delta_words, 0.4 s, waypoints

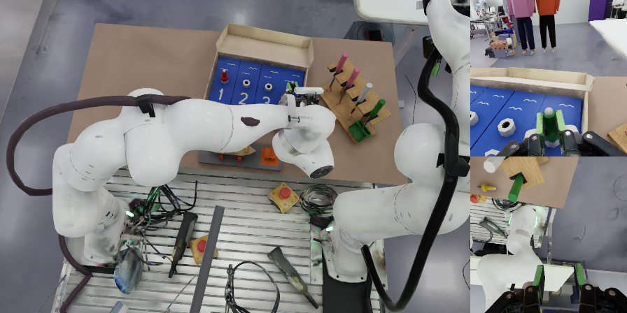R 541 771 554, 8 87 -48, 98 2 20, 41. L 204 1017 655, -15 26 96, 99 0 15, 15. Camera 1162, 1 93 37, 100 -1 0

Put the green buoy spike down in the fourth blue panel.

R right 0 tipaway 0 close 1 L right 1 down 5 tipaway 0 close 14
